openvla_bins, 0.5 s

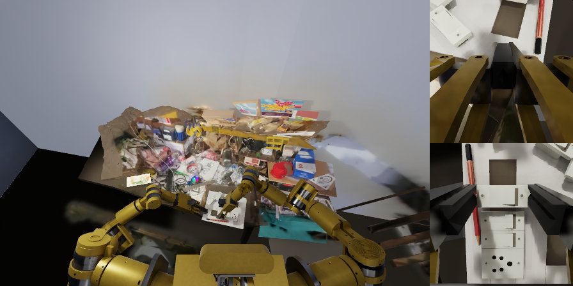R 28 407 1177, -31 57 76, 21 -74 64, 55. L -60 412 1201, 66 48 58, 3 76 -65, 0. Camera 1198, 1 -66 -75

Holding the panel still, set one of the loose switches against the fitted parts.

129 130 131 129 128 128 137 128 128 128 128 128 128 0
